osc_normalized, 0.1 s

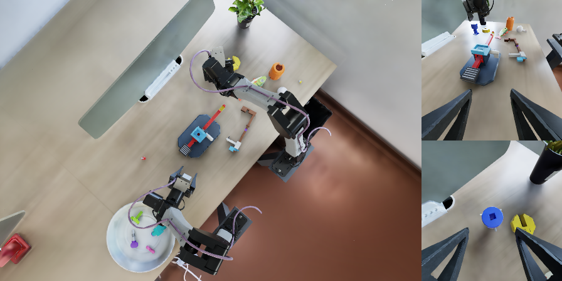R 514 -294 101, 57 -42 -71, -59 -81 0, 75. L 294 134 94, 23 -87 -43, -97 -25 0, 60. Camera 240 50 1176, 7 -7 -100, -75 -66 0

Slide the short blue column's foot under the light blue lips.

[0.026, -0.019, -0.038, 0.000, 0.000, 0.000, -0.69, 0.000, 0.000, 0.000, 0.000, 0.000, 0.000, -0.35]
